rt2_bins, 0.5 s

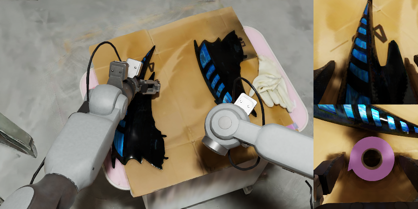R 458 -289 31, 22 -31 -93, -82 -58 0, 78. L 718 -110 27, 55 -45 -71, -59 -80 5, 100. Camera 111 56 1039, 44 -16 -88, -33 -94 0

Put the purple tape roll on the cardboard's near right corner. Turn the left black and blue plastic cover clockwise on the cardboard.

0 128 128 129 128 128 128 156 128 128 128 127 128 128 103
